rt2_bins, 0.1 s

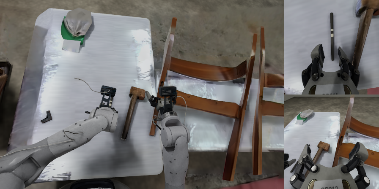R 554 -243 204, 96 13 -24, 14 -99 -1, 126. L 495 -12 65, 53 -8 -84, -15 -99 0, 46. Camera 148 8 951, 44 -20 -88, -2 -98 21

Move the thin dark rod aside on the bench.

0 128 128 128 128 128 128 0 128 128 128 128 128 128 163
